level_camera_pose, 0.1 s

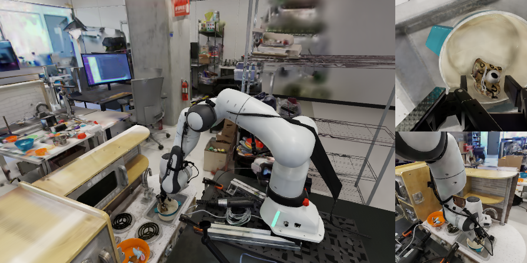R -188 884 917, -11 99 7, -65 -1 -76, 51. Camera 894, 0 42 91, 100 0 0
R453721479489599507435499424051

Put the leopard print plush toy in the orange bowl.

R451725479488599506435497424051
